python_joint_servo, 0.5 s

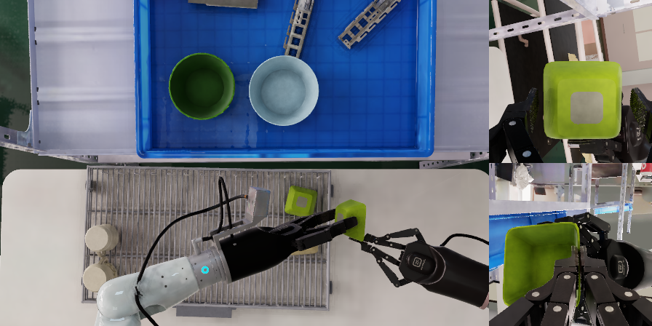R joints 66 -55 -50 41 -34 -69 157, 476 -2 328, 32 92 -22, -95 32 -4, 2. L joints -75 53 57 -37 33 69 -60, 514 21 344, 37 -90 -24, -14 -31 94, 72. Camera 542 163 1366, 6 4 -100, 3 -100 -4
right.servo_j([1.155, -0.954, -0.875, 0.718, -0.599, -1.209, 2.742])
right.gripper.move(0.002)
left.servo_j([-1.307, 0.923, 0.992, -0.648, 0.569, 1.202, -1.044])
left.gripper.move(0.072)

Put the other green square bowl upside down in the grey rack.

right.servo_j([1.156, -0.955, -0.874, 0.715, -0.599, -1.211, 2.740])
right.gripper.move(0.000)
left.servo_j([-1.307, 0.924, 0.995, -0.655, 0.572, 1.190, -1.044])
left.gripper.move(0.018)
